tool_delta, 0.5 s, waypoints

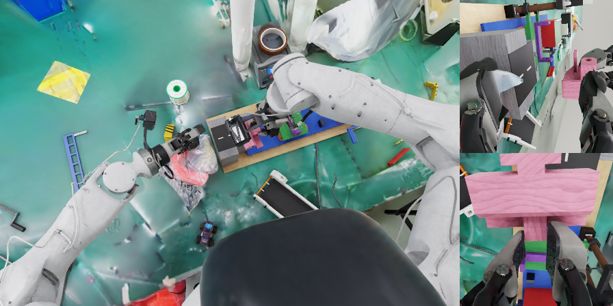R 81 840 258, -24 97 -11, -40 1 92, 20. L -91 870 256, 76 27 59, 33 -94 0, 70. Camera 1044, 0 98 22, 100 0 0

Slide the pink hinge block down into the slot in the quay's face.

R466525524499499510480 L500500500500500500501
